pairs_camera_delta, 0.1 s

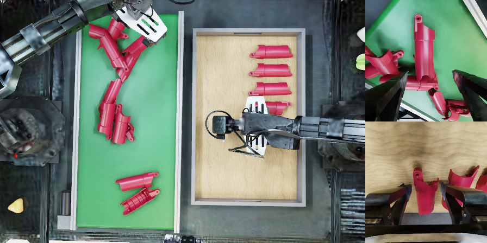R 223 14 847, 31 3 95, 2 -100 3, 47. L -110 -223 749, -3 10 99, 74 67 -5, 57. Camera 885, -3 -3 -100

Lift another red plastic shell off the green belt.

R: position x=-5 y=-2 z=-15 rotation rx=+0.0 ry=-1.3 rz=+0.1 grip=+9 | L: position x=+5 y=-12 z=+18 rotation rx=-5.3 ry=-2.9 rz=+0.1 grip=-1
